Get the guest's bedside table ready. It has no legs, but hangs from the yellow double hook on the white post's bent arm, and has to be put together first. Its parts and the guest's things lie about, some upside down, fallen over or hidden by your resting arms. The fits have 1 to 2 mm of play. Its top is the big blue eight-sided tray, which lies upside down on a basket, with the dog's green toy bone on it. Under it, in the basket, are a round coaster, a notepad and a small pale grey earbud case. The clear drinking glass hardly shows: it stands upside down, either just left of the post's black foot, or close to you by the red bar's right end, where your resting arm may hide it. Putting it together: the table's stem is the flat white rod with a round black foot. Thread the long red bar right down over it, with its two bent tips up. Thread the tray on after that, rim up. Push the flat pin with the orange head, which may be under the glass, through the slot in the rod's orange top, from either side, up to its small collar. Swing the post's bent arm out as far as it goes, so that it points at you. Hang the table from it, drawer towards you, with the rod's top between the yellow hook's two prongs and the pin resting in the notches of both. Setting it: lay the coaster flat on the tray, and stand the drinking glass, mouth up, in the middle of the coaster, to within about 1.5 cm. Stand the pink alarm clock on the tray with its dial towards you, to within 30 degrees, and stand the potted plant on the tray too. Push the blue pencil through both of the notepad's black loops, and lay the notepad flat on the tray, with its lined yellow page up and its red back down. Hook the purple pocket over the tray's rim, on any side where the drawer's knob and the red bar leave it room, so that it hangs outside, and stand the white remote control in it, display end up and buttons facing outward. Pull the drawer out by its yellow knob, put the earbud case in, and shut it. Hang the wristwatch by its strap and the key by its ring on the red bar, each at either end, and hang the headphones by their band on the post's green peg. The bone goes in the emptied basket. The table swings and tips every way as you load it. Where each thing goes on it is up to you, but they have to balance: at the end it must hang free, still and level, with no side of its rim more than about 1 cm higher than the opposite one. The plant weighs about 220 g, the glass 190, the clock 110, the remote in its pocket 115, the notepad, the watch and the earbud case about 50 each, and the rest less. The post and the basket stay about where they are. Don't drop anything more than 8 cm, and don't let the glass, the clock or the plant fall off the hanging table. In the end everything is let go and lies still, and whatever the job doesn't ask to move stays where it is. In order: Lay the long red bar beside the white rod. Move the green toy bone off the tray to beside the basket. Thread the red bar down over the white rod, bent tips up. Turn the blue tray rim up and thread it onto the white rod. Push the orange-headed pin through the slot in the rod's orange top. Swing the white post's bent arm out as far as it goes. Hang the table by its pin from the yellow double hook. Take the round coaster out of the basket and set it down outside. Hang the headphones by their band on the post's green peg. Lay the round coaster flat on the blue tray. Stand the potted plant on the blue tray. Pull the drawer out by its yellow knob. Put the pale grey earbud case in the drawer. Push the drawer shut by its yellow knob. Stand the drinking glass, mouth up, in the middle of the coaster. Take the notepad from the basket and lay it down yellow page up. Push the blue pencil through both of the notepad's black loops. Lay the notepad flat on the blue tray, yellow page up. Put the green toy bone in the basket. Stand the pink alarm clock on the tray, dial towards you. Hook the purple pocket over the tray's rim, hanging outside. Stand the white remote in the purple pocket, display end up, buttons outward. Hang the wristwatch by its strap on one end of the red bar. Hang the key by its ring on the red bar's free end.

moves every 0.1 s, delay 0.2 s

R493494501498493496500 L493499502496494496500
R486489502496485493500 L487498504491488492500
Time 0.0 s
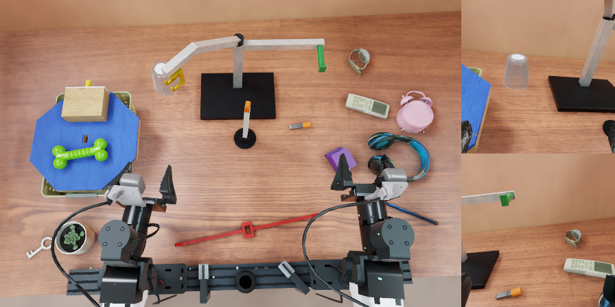C572 R574674302501501600599514499094 L455681300514510598598488487094

R478481502495478490500 L481496506488483489500
R471467500498473489500 L477487507489479488500
R466464499500470488500 L474484507490477487500
R466467498500469487500 L474484507490477486500
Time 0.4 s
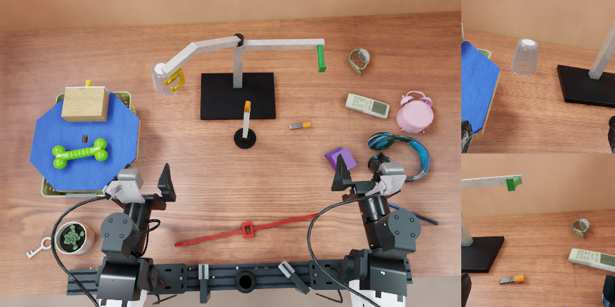C572 R572676303490511599599510508094 L452683301506521597598481498094

R466473495500469486500 L474484507491476486500
R467475492500469486500 L475484508492477486500
R468479489502470486500 L476484508492477487500
R470480488503470486500 L476485508491477487500
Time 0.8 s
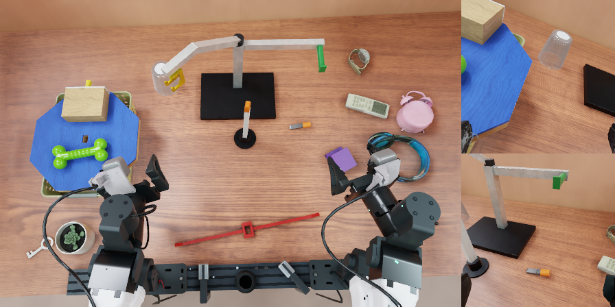C572 R563672302462523590592503538094 L445682303488539591592470526094

R471485486504471486500 L475484508492476487461
R473487485505471486500 L474483509492476487461
R473491484506471486500 L475483509493476487482
R473492484507471487500 L476484510493477487500
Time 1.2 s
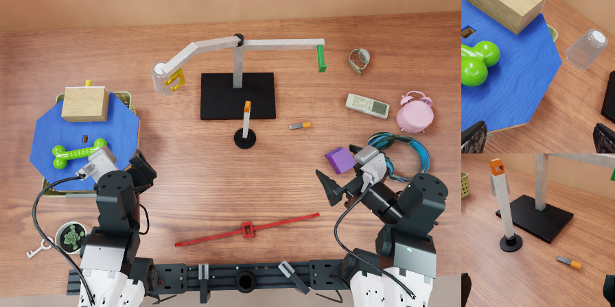C572 R555673298442535574579500561094 L439682304475556579580466549056

R472495482507470487500 L477485510493477487500
R473497482507470488500 L478485510493477488500
R474500482507471488460 L478485511493477488500
R475502482507472488460 L478485511493477488500
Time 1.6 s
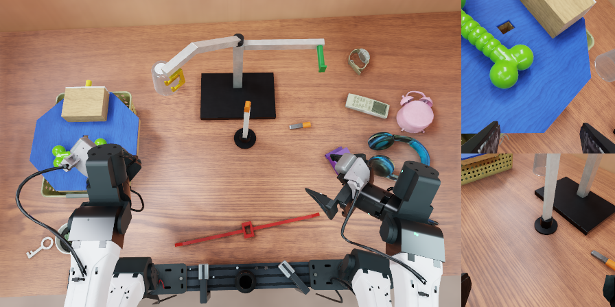C572 R547677290428546552558499581094 L432680305467571562562466571055

R476505482506472489468 L478485512493478489500
R478508483505474489486 L479486512494478488500
R479510484504475489493 L480487513494479488500
R480511483504475489500 L481488513494479488500
